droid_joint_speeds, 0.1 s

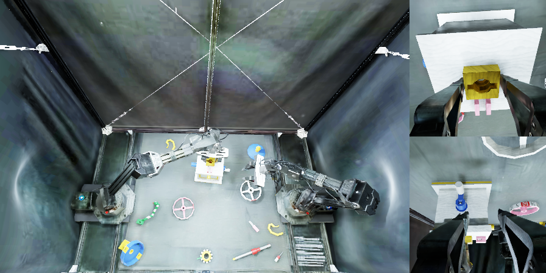R joints -37 -25 53 30 34 128, 126 -190 130, 7 56 -83, -99 10 -2, 36. L joints 23 39 -41 -2 91 -62, 193 -20 141, -1 0 -100, -11 -99 0, 44. Camera -230 48 1236, 46 -3 -89, 0 -100 3

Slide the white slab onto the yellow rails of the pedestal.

[0.00, 0.00, 0.00, 0.00, 0.00, 0.00, 0.42, -0.02, -0.01, 0.02, 0.02, -0.04, 0.02, 0.08]
